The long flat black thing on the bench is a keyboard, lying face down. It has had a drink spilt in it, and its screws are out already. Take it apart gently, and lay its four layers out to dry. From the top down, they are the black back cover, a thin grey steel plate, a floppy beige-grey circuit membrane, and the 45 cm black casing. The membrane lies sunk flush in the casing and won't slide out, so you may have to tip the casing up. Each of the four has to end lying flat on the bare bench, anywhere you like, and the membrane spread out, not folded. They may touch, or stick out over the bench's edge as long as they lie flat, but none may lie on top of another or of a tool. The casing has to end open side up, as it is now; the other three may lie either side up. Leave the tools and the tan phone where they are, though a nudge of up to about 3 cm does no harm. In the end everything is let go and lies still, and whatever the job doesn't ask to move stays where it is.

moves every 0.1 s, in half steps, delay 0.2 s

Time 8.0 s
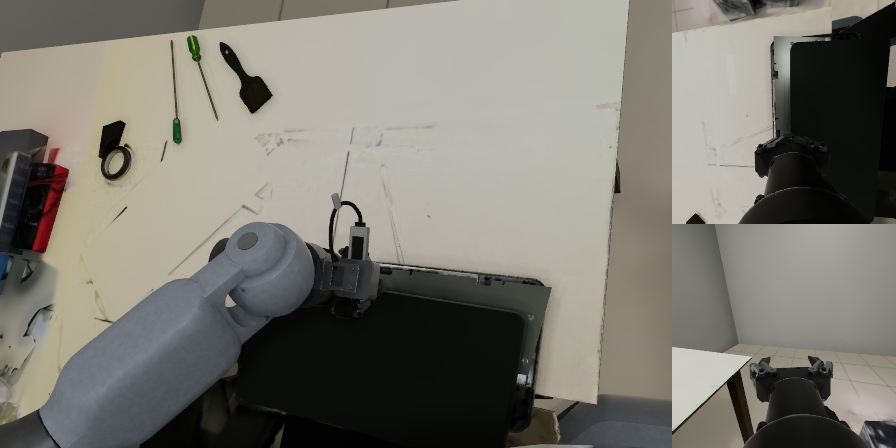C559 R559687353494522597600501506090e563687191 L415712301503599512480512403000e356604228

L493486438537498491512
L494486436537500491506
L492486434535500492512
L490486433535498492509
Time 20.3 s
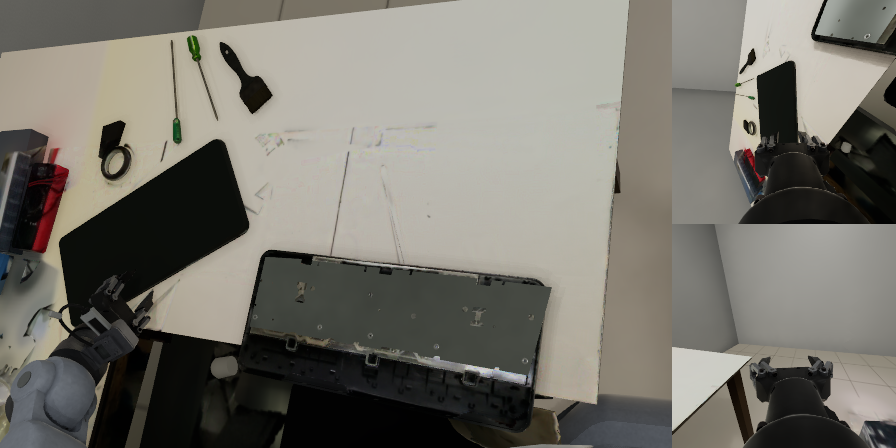C559 R559687353494522597600501506090e563687191 L308705313477571566524570433047e365615189

L497504494
L497504494
L497504494
L497504496
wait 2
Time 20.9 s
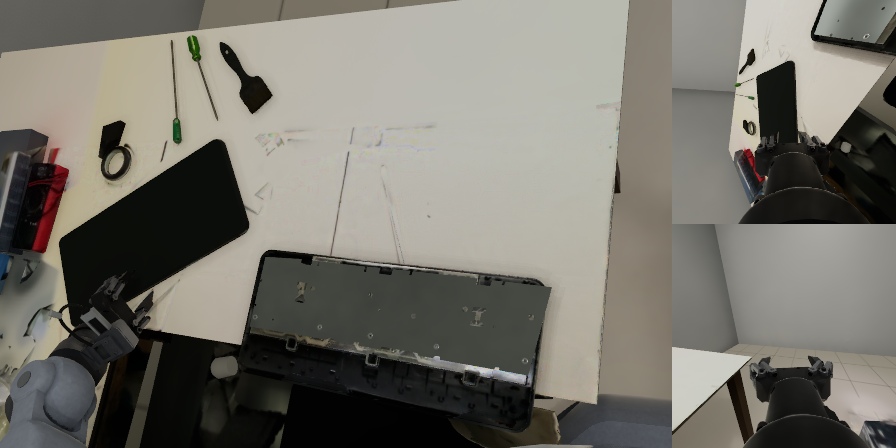C559 R559687353494522597600501506090e563687191 L308705313477571566524570433047e365615189

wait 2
L526500485504504499500
L550500473508510499500
L561500466508512499500
L562498470508512499500
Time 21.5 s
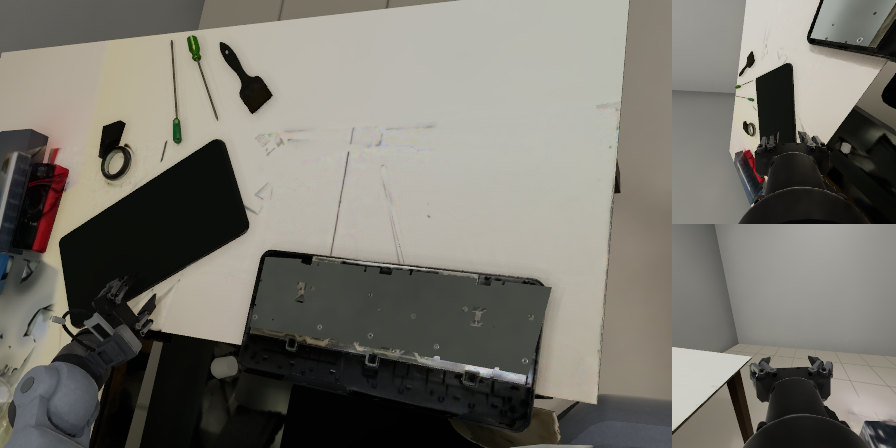C559 R559687353494522597600501506090e563687191 L311706310478570567522571433047e366616186

L564498470510512498500
L563500468510510498500
L565502468508510497500
L566500470508512499500
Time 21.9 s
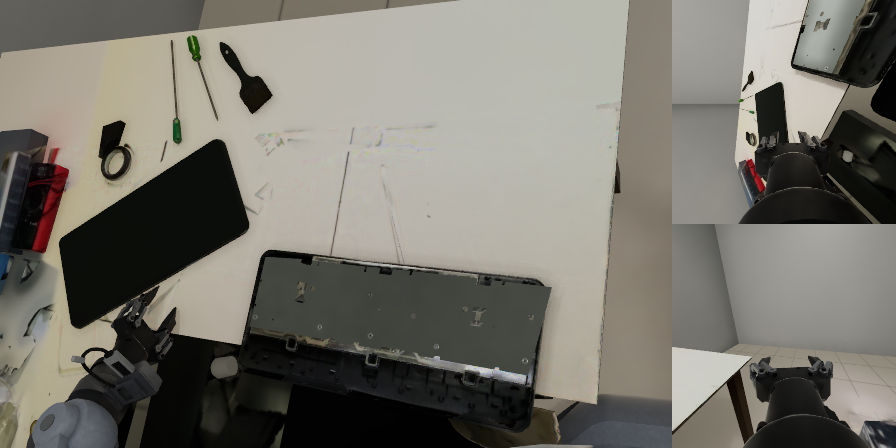C559 R559687353494522597600501506090e563687191 L322705304484566573517575436047e372615176

L561500468508512499500
L563502466508512497500
L561500468508510499500
L561500468508510499500
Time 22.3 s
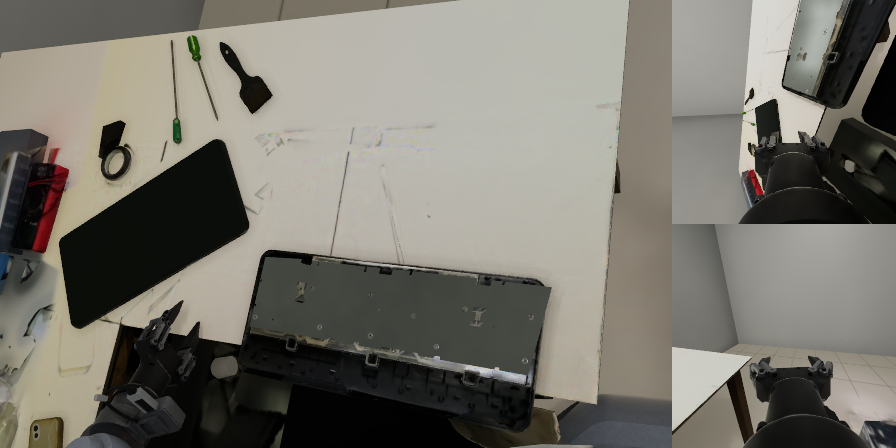C559 R559687353494522597600501506090e563687191 L335706297492562578512578439047e378614168

L566500470510512498500
L561500468510512498500
L561500466508510497500
L561500466508510497500
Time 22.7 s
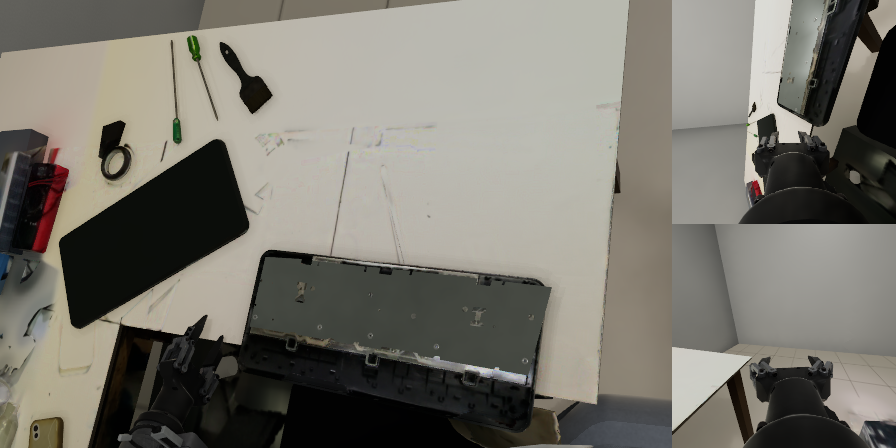C559 R559687353494522597600501506090e563687191 L347706290499557582508582443047e385613161

L563500468508512499500
L561500468508510499500e521482482
L561498468510510498500e518480485
L563502466508512499500
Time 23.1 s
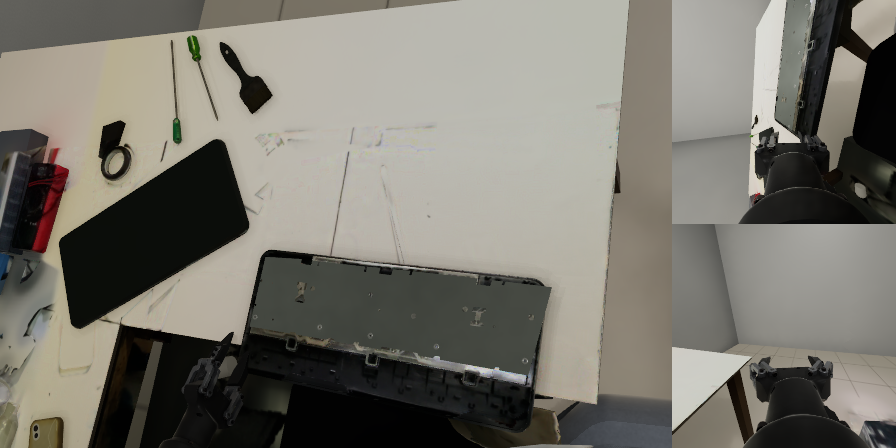C559 R559687353494522597600501506090e563687191 L360706283506552585504585448047e391612156

L561502464508510497500
L559498469508510497500
L559500467508510499500e509480492
L561498468510510498500e502476498
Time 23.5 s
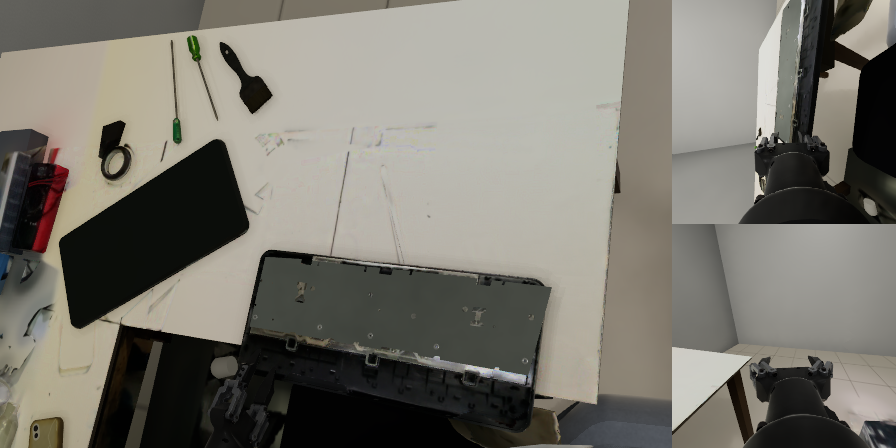C559 R559687353494522597600501506090e563687191 L371706277513547587501588452047e395610153

L563502466508512497500
L559500467508510497500
L557500467508510499500
L559502467508510499500e502486498
